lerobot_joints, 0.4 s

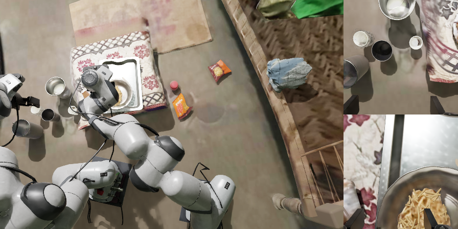R joints 71 44 -19 -81 14 136 26, 443 378 228, 17 16 -97, 39 -92 -8, 74. L joints 18 -28 33 -136 16 111 23, 239 623 411, 0 -1 -100, 31 -95 0, 88. Camera 126 -71 1461, 20 4 -98, 21 -98 0
{"right_j1.pos": 70.9, "right_j2.pos": 44.1, "right_j3.pos": -19.0, "right_j4.pos": -80.8, "right_j5.pos": 14.2, "right_j6.pos": 135.9, "right_j7.pos": 26.1, "right_grip.pos": 83, "left_j1.pos": 17.8, "left_j2.pos": -28.2, "left_j3.pos": 33.3, "left_j4.pos": -136.5, "left_j5.pos": 16.4, "left_j6.pos": 111.1, "left_j7.pos": 23.0, "left_grip.pos": 100}

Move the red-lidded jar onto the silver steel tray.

{"right_j1.pos": 72.7, "right_j2.pos": 38.7, "right_j3.pos": -23.3, "right_j4.pos": -91.3, "right_j5.pos": 13.7, "right_j6.pos": 140.6, "right_j7.pos": 31.3, "right_grip.pos": 84, "left_j1.pos": 17.8, "left_j2.pos": -28.2, "left_j3.pos": 33.3, "left_j4.pos": -136.5, "left_j5.pos": 16.4, "left_j6.pos": 111.1, "left_j7.pos": 23.0, "left_grip.pos": 100}
